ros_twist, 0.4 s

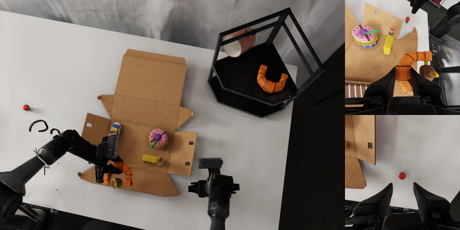R 226 -278 84, 0 0 -100, 25 -97 0, 52. L 233 50 99, -13 -66 -74, -94 -16 30, 36. Camera 122 -165 1272, 27 6 -96, 21 -98 0

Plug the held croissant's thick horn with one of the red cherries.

right_twist: {linear: {x: 0.000, y: 0.000, z: 0.000}, angular: {x: 0.00, y: 0.00, z: 0.00}}
right_gripper: {position: 0.052}
left_twist: {linear: {x: 0.000, y: 0.000, z: 0.000}, angular: {x: 0.00, y: 0.00, z: 0.00}}
left_gripper: {position: 0.000}
